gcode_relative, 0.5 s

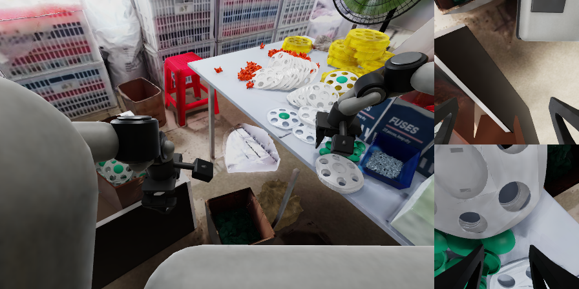R 483 -247 29, 0 -1 -100, 28 96 -1, 43. L 338 180 10, -3 0 -100, -100 -1 3, 89. Base. Camera 62 62 468, 70 0 -72, 0 -100 0

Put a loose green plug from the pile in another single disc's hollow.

T1 G91 G1 X1.4 Y5.8 Z-10.8 A0.1 B-0.2 C-0.1 S44.4
